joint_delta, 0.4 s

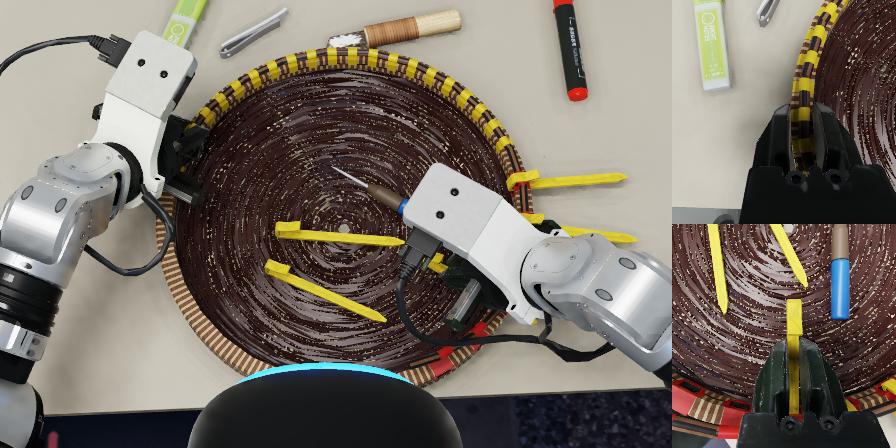R joints -42 -57 37 -25 55 64 13, 271 -88 49, 31 48 -82, 85 -52 1, 7. L joints -47 43 -26 14 -46 51 -11, 400 134 46, 65 -36 -67, -47 -88 1, 14. Camera -2 0 864, 36 1 -93, 1 -100 -1

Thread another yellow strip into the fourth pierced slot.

R516478496492498484511493 L500500500500500500500486
